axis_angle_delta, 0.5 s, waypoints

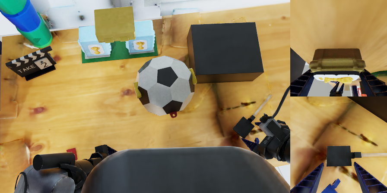R 237 -355 19, 44 44 -79, 70 -71 0, 71. L 133 81 28, 9 -49 -87, 99 17 1, 90. Camera 139 2 888, 26 -1 -97, -4 -100 0

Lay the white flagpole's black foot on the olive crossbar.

right position: 0.0 0.0 -0.7; rotation: -0.19 -0.91 0.36 0.1; gripper: 7.2
left position: 0.0 0.0 0.0; rotation: -0.01 0.99 -0.14 0.1; gripper: 4.9
